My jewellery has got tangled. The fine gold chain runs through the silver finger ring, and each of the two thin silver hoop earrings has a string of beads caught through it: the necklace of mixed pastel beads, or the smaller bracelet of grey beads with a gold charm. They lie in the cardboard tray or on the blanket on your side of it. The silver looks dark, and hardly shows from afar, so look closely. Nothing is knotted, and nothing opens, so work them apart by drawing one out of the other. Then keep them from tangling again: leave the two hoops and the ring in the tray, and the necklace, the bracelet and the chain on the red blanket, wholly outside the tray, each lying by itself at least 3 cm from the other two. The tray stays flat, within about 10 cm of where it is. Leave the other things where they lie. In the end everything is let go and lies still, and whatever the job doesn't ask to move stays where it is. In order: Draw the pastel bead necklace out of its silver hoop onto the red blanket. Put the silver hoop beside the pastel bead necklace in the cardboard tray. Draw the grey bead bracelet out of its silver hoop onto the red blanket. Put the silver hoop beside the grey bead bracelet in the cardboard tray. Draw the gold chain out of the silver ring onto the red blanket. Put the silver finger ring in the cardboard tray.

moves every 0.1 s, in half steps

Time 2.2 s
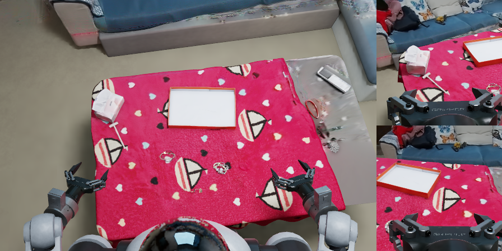C570 R579769315475559577595501530102e580726171 L412769313521559578597499474102e412719165

R476516504488510503485
R453532509478522504485
R431526515477524506481e658424535
R426536505472520505489e700416575
R426550499466522505479e691448624
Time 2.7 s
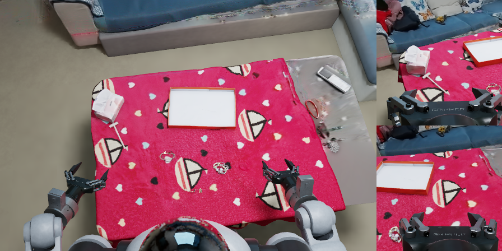C570 R572774319486568572599508512081e596720176 L412769313521559578597499474102e412719165

R419556496462524506484e645504653
R417556498460526504482e591560666
R418554500462526504489e530606662
R418548506464526503486e477632651
R421542514468526505491e443632640
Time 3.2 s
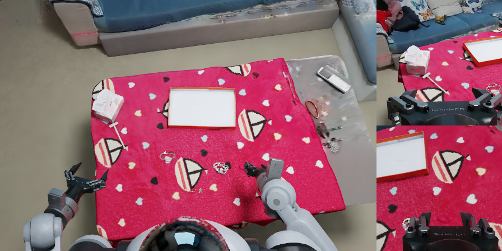C570 R557787318497586551598512485056e612734207 L412769313521559578597499474102e412719165

R422536522473524507480e428614628
R428534523475522508483
R434536521477524506481
R466540519476524496489e581382751
R464546518472526497487e518410707
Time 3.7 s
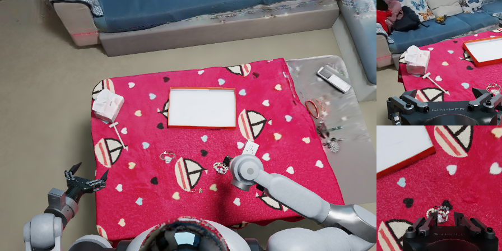C570 R536796321498596528590514460029e617734255 L412769313521559578597499474102e412719165

R464542526474526497491e477448657
R460536524476524500487
R460536518476524502491
R479522512486514501494e477486550
R485522512494506501500
